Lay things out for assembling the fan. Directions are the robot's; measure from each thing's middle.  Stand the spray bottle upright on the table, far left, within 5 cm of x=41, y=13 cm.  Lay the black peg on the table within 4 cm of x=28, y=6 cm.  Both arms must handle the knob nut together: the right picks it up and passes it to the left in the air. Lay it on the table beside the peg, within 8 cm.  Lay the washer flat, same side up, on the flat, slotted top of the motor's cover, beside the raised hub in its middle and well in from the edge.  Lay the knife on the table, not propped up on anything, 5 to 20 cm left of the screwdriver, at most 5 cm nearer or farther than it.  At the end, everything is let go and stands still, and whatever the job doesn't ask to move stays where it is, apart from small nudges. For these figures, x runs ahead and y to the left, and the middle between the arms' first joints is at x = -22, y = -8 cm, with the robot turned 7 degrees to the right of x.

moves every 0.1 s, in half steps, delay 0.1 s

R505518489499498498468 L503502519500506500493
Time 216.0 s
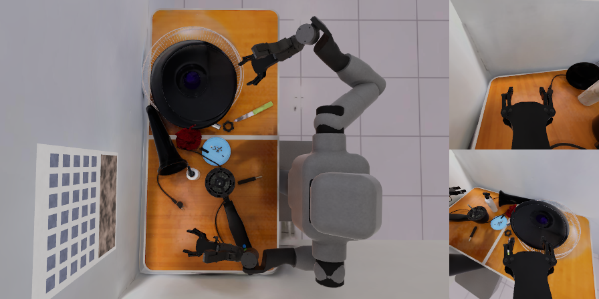C587 R515787333425559469462500593072e629780320 L459820174405526518518501598073e602811158

R508536477498494493468 L506506539500512500493
R518562459497492489478e532466488 L508512569500522500495
R523580448497488487495e540456484 L511516588500528500500
R538600440496488484500 L514514606500534500500
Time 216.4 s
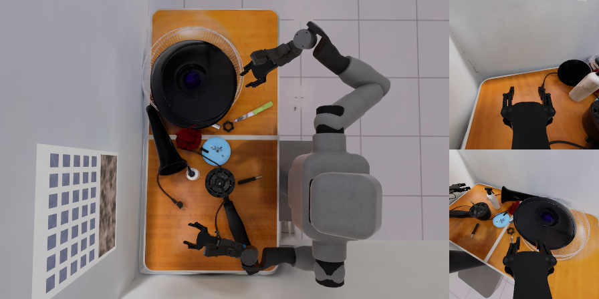C587 R517795328429561465458503591041e633778318 L460821184408526528529500596067e601811156

R542606439496488484500 L517512617500538500500
R553606444499492489500 L518506621500544500500
R562604451502494494500e544460448 L520502622500546500500
R568594465504498499500e547458434 L520492607499544502500
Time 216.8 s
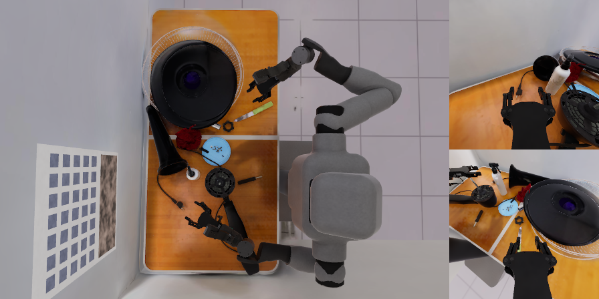C587 R526816317436566461452506588041e640773311 L464823207419526553555500583066e595812152

R575584477508502500500 L523486596499544502500
R560562486506504502500 L517484571500536500500
R547546488503504503500 L512488553500526500500
R524524496 L505494526500514500500
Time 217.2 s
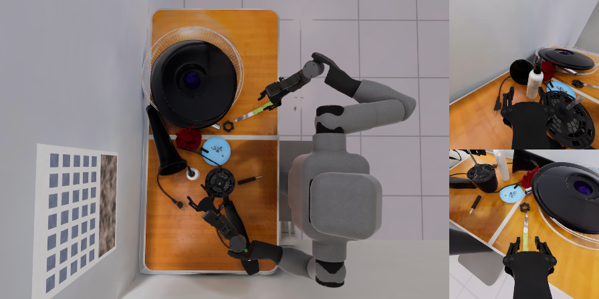C587 R538831313435567465452500588041e647766298 L468820225437525574576500565066e586812149

R511510499 L500498506
hold
hold
hold
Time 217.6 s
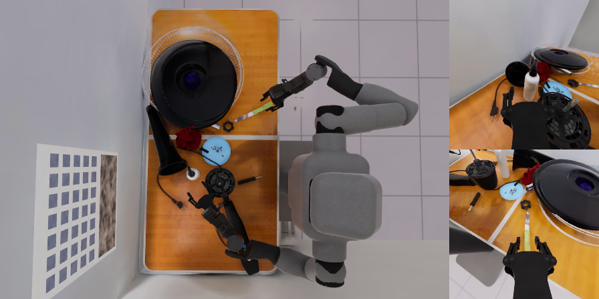C587 R540833313434567465453500588041e647766295 L469820227440525576579500562066e582812148

R495520496 L499508512496502499500
R489538495 L497512526496506499500
R484548491 L494514544497512497500
R484552491 L492516552495514496500
R488548492 L486514550495514496500
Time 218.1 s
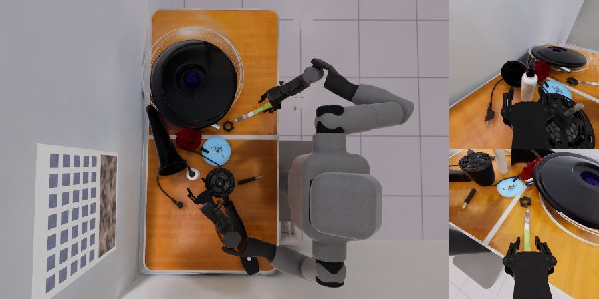C587 R538841312434567466454500589041e646769296 L468823233445529578582500557066e578813149

R489540495 L485514548495514496500
R491536495 L480512540494512498500
R493536496 L484510535496510499500
R495522496498498499460 L490506520498506499460
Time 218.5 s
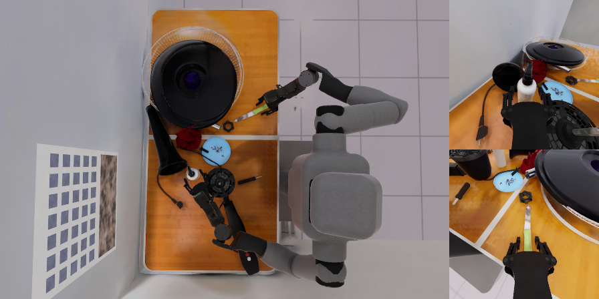C587 R537849311434567466454500589041e644774298 L465826241453533582587500550066e569813152

R496506499498498499460 L497502510500502500460
R499502502500500500473 L499498504500500500460
R499500502500500500481 L501498504500500500460
R499500502500500500481 L501498502500500500460
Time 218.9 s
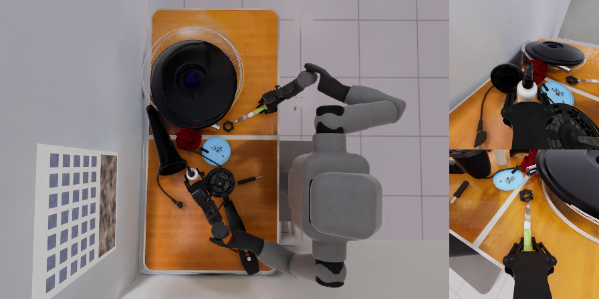C587 R536851311435567465453500588020e643775298 L464826242454534582587500549049e566812152

R499500502500500500481 L501498502500500500460
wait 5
R499476498 L500480500
R499454496 L497460495
R489442457494484498490 L484444468501490502490
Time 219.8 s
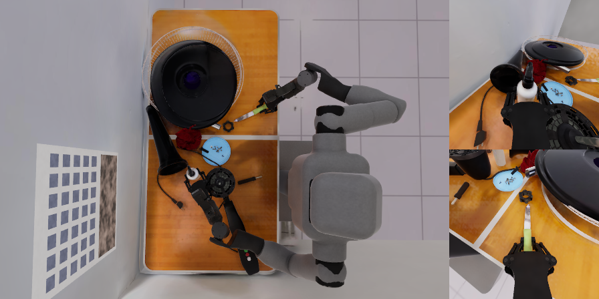C587 R536847311435567465453501588020e643774300 L465823243455534582587500549049e567812152

R480444422488472497490 L471442442501482502490
R469458388485462496490 L461466410500470500490
R466474368481456495490 L452488391500462500490
R467480360480452497490 L452502383500460500490
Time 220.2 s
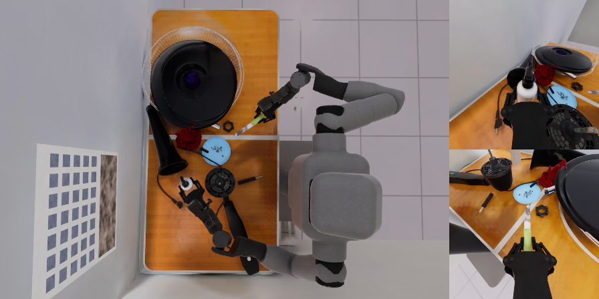C587 R532839295446566447437510577020e640774307 L458816230442534574579500562049e569812151

R471482359480452498490 L451502385500460500490
R482488358485452500490 L451500385500460500490
R490494358491450502490e405540573 L453498385502460501490
R501496357496450505490e395540564 L454500383502462501490
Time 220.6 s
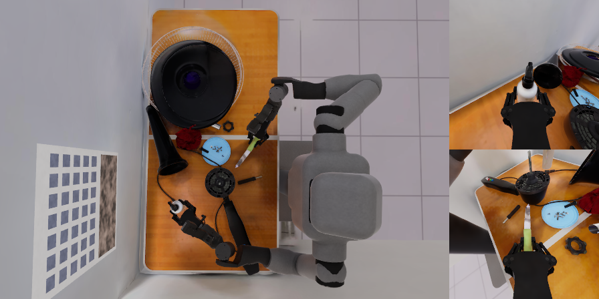C587 R528837267469559426416519550020e625783321 L448816206423534554558500581049e574813152

R506500358500450508490 L454502383500462500490
R515504357503448511490 L454504383500462500490
R521506358505448512490 L455504386500464500490
R527506360506448514490 L456502390500466500490
